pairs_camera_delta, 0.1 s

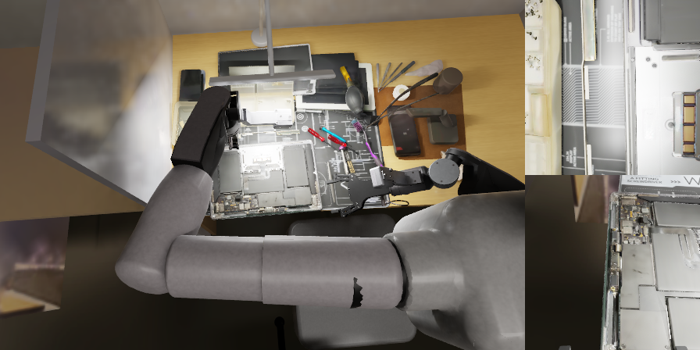R 187 56 828, -87 23 44, -11 -95 28, 70. L -78 -106 907, 2 11 99, 8 99 -11, 17. Camera 899, 0 -29 -96

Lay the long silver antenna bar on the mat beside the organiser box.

R: position x=+0 y=+0 z=+0 rotation rx=+0.1 ry=+0.0 rz=-0.1 grip=+1 | L: position x=+0 y=-2 z=-1 rotation rx=+0.4 ry=+0.0 rz=-0.1 grip=+1
